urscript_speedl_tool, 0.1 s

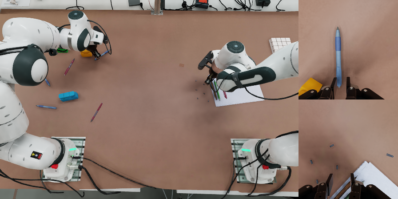R 366 990 453, 0 100 2, 66 -1 75, 37. L -336 1003 627, 0 100 0, 64 0 -77, 21. Camera 1038, 0 95 32, 100 0 0

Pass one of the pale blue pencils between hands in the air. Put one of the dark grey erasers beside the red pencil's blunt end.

speedl(in_tool([0.106, -0.025, 0.006, -0.02, 0.01, -0.70]), a=5) # right
rq_move(147) # right
speedl(in_tool([0.003, 0.004, 0.015, 0.00, 0.00, 0.00]), a=5) # left
rq_move(193) # left
